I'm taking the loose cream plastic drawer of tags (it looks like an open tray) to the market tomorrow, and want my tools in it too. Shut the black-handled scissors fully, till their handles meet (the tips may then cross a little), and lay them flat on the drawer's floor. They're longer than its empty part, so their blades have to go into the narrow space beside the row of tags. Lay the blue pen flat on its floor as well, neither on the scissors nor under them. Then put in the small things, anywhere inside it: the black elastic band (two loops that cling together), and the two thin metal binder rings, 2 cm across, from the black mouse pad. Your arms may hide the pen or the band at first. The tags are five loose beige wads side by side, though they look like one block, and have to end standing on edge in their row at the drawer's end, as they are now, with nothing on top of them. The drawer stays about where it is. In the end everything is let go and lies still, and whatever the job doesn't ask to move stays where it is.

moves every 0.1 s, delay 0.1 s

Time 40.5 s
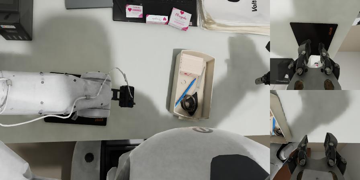C577 R656685296500600500600500502059e658554256 L497700276501600506497506400025e431597262

L442520481495495500500
L463524489497496501500
L480526494499497501500
L494515497
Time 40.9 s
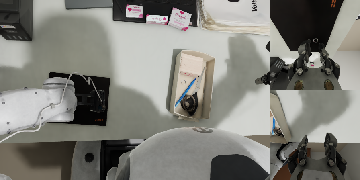C577 R656685296500600500600500502059e658554256 L478709271500600502502502400025e421597245

L497505497
hold
hold
L501505501500500500509
L502510501500500500509
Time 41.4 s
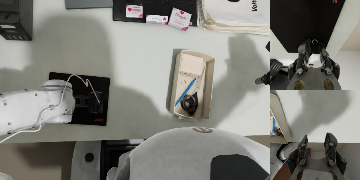C577 R656685296500600500600500502059e658554256 L477711270500600502502502400026e421598246

L501509500500500500505
L500506499
L499503500
hold
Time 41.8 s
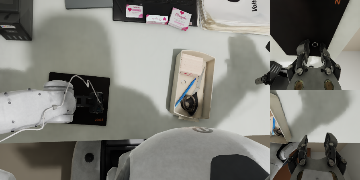C577 R656685296500600500600500502059e658554256 L477714270501600502502502400033e422599248

hold
hold
L499501500500500501477
L499501500500500501477
L499501500500500500485
